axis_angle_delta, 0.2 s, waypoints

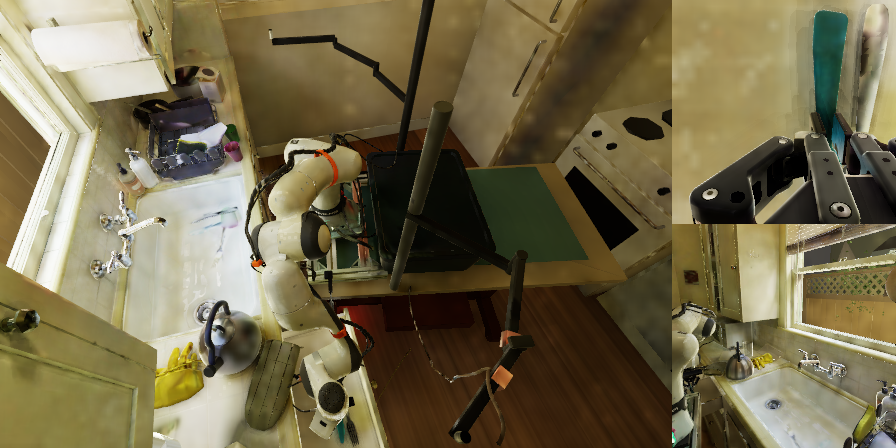R -13 645 27, -3 -1 -100, -98 -21 3, 13. Camera -10 757 1273, -3 -58 -81, -100 4 0

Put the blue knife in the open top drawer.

position: 0.1 0.7 -2.0; rotation: 0.22 -0.97 0.06 1.9; gripper: 0.0
